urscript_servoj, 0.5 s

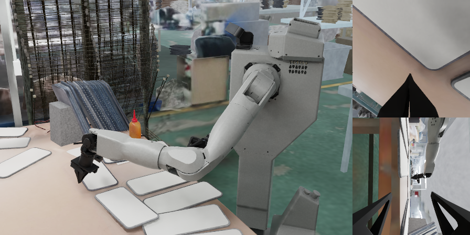R joints 12 -34 39 116 75 24 -6, 325 78 37, 33 94 1, 0 -1 100, 88. L joints 33 48 -25 -75 -41 -2 74, 693 490 44, 33 3 -94, -94 13 -33, 0. Torso joints -379. Base. Head 25 57. Camera -172 1828 895, 29 -89 -34, -95 -31 0
servoj([0.2069, -0.5943, 0.6803, 2.0314, 1.3131, 0.4264, -0.1125]) # right
rq_move(6) # right
servoj([0.5687, 0.8430, -0.4396, -1.3106, -0.7208, -0.0374, 1.2970]) # left
rq_move(255) # left
set_torso([-0.379])
set_base([0.000, 0.000, 0.0000])
set_head([0.4376, 0.9986])

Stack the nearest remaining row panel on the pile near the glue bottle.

servoj([0.1893, -0.5601, 0.7712, 2.0556, 1.3532, 0.4733, -0.0711]) # right
rq_move(2) # right
set_base([0.000, 0.000, 0.0002])
